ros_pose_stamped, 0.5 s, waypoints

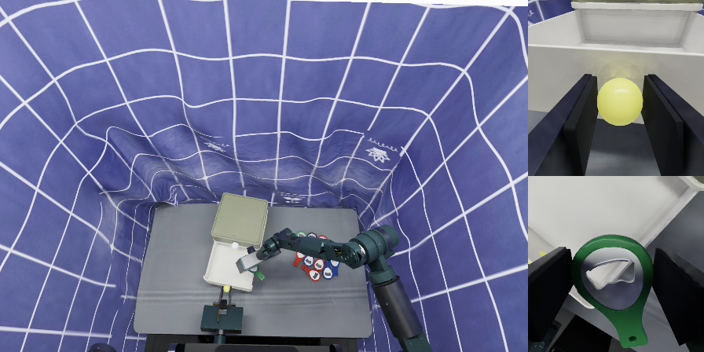R 361 34 188, 3 23 -97, 48 -86 -19, 49. L 272 135 108, 97 -3 -24, -3 -100 -1, 26. Camera 74 -3 1414, 49 0 -87, 2 -100 1
right_pose: {position: {x: 0.3615, y: 0.0339, z: 0.1884}, orientation: {x: -0.963, y: -0.242, z: -0.042, w: 0.109}}
right_gripper: {position: 0.0490}
left_pose: {position: {x: 0.2725, y: 0.1348, z: 0.1083}, orientation: {x: 0.789, y: -0.014, z: 0.615, w: 0.007}}
left_gripper: {position: 0.0259}

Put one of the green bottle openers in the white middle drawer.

right_pose: {position: {x: 0.3478, y: 0.1160, z: 0.1467}, orientation: {x: -0.931, y: -0.338, z: -0.046, w: 0.132}}
right_gripper: {position: 0.0075}
left_pose: {position: {x: 0.2727, y: 0.1350, z: 0.1083}, orientation: {x: 0.788, y: -0.014, z: 0.615, w: 0.007}}
left_gripper: {position: 0.0000}
